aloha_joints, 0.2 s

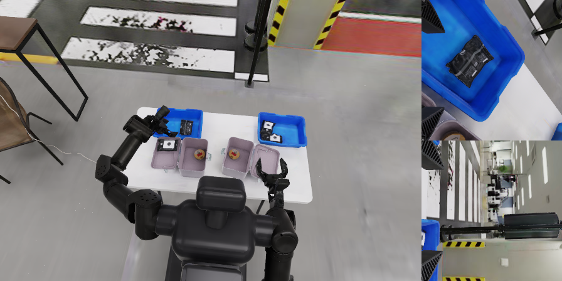R joints 41 -4 -11 -141 -14 5 9, 400 -261 302, 99 10 2, 10 -99 -4, 104. L joints -48 51 -44 -82 31 45 -40, 601 289 157, 45 -44 -78, -72 -69 -2, 97. Camera -131 18 1343, 49 3 -87, 9 -100 2
[-0.842, 0.892, -0.763, -1.430, 0.536, 0.782, -0.705, 0.93, 0.709, -0.076, -0.195, -2.455, -0.245, 0.089, 0.161, 1.00]

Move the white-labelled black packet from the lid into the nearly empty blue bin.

[-0.877, 0.962, -0.830, -1.385, 0.463, 0.614, -0.911, 0.95, 0.709, -0.076, -0.195, -2.455, -0.245, 0.089, 0.161, 1.00]
